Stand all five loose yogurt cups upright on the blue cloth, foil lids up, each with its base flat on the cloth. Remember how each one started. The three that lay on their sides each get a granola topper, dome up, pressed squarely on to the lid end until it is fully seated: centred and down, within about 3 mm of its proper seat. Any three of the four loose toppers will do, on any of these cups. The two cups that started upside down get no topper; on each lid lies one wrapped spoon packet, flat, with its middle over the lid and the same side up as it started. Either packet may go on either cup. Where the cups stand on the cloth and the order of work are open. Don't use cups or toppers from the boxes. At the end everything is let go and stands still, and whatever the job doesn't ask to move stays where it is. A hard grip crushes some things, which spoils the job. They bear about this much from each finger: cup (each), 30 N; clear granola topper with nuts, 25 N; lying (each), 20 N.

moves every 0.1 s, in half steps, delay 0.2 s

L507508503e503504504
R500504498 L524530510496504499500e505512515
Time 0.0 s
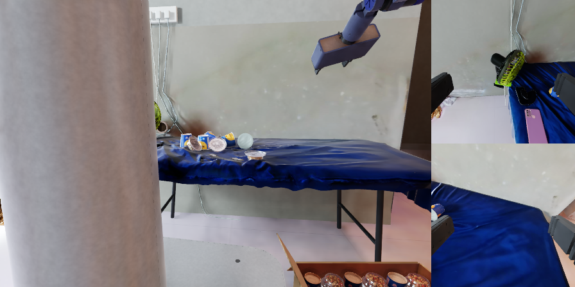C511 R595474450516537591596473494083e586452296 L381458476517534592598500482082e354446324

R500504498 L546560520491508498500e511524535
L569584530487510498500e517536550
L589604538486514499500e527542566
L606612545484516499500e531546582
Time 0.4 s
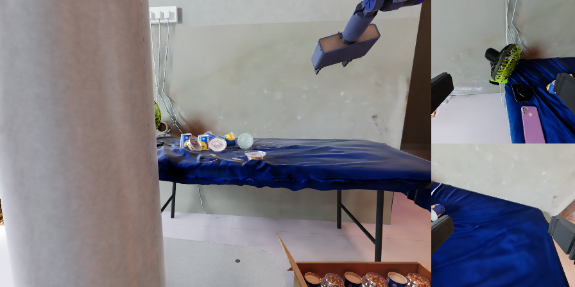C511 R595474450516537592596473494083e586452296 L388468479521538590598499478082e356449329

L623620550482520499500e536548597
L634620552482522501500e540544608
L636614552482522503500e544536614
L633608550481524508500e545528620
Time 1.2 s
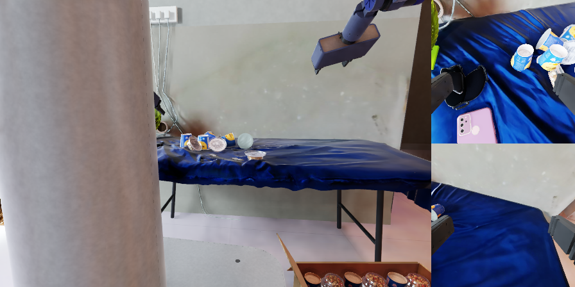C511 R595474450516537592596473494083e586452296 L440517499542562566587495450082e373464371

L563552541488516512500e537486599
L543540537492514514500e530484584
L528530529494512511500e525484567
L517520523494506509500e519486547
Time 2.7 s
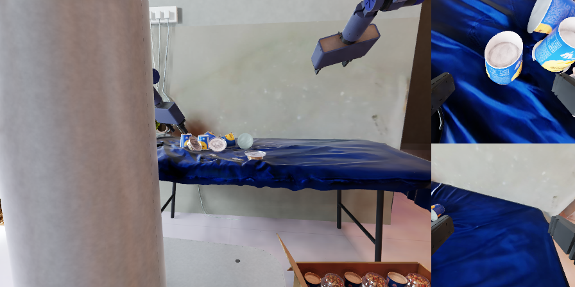C511 R595474450516537592596473494083e586452296 L460537511541577549576500435079e386460403

L510520512
L513516514
L510514512
L508514511
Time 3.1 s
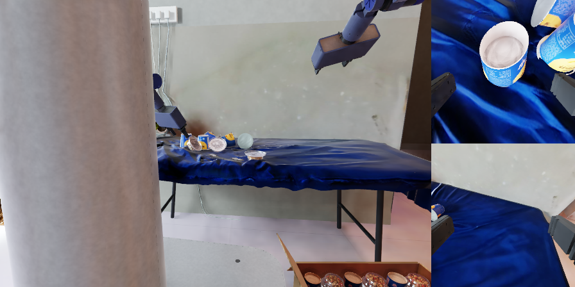C511 R595474450516537592596473494083e586452296 L461541513541578548576500435078e388458406

L508512511
L508510509
L505510507
L505510507
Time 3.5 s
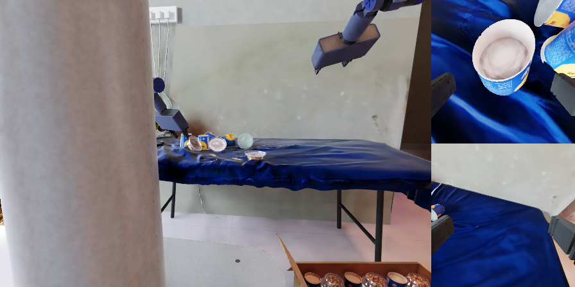C511 R595474450516537592596473494083e586452296 L463544515541578548576500435078e391457410

L505508507
L505506505
L505506505
L505506505
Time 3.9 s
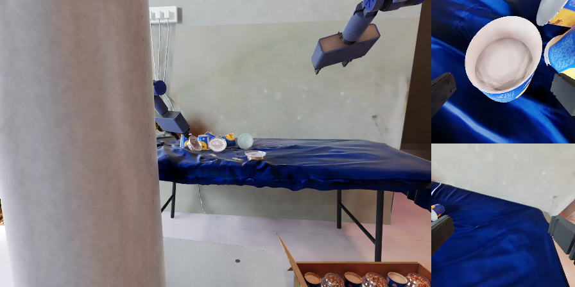C511 R595474450516537592596473494083e586452296 L464546516541577548576500435078e393455412

L503506506
L503506504
L503504504
L503504506
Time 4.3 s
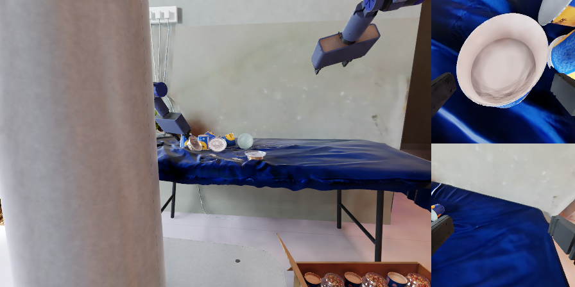C511 R595474450516537592596473494083e586452296 L465548517541577548576500435078e394454414

L503506504
L503504504
L503504504
L505504505
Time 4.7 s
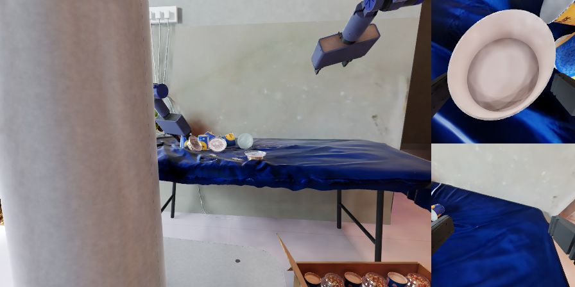C511 R595474450516537592596473494083e586452296 L466549518541577548576500435078e396453415

L503504506
L503504504
L503506504
L502502502
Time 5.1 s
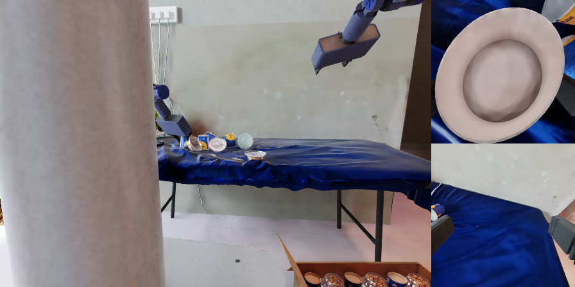C511 R595474450516537592596473494083e586452296 L466550519541577548576500435078e397452417

hold
hold
hold
hold
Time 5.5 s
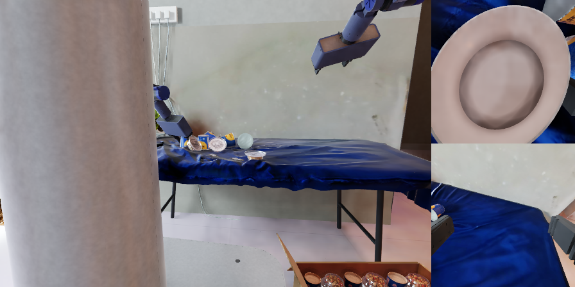C511 R595474450516537592596473494083e586452296 L467551519541577548576500435078e398451418

L500500500500500502495
L500500500500500502495
L500500500500502500493
L500500500500500500493
L500500502500500500493
L500500500500502500493
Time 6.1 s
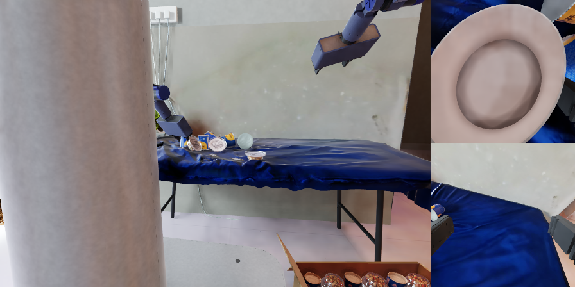C511 R595474450516537592596473494083e586452296 L467551519541578548576500435071e398451418

L500500500500500500493
L498502500500500500493
L500500500500500500493
L500500500500500500493
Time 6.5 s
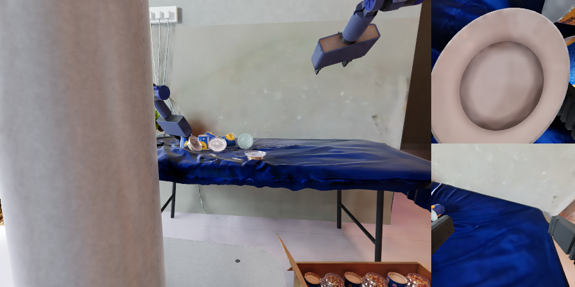C511 R595474450516537592596473494083e586452296 L467551519541578548576500435061e398451418

L500500500500500500493
L500500500500500500495
L500500500500500500506
L500480500
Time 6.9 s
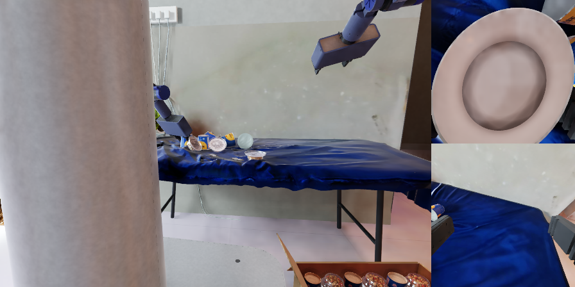C511 R595474450516537592596473494083e586452296 L467551519541578548576500435059e398451418

L500460500
L503428495
L506406491
L522422476492502487500
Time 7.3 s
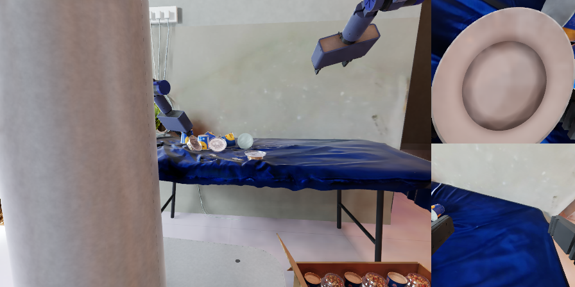C511 R595474450516537592596473494083e586452296 L468543519541577548576500435059e396453416

L539436468483502475500
L540442466480502471500
L542438466480502469500
L542442466480502471500
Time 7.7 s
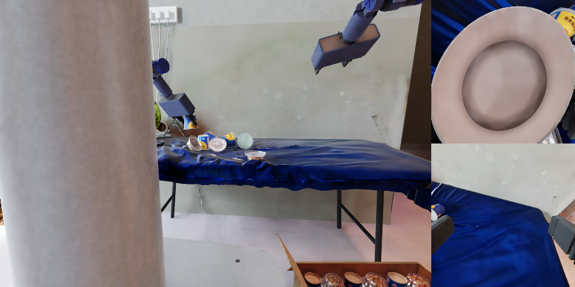C511 R595474450516537592596473494083e586452296 L474527514551576541574486434059e391456411

L544438465480502469500
L542436466480502469500
L542436466480502469500
L542440466480504471500
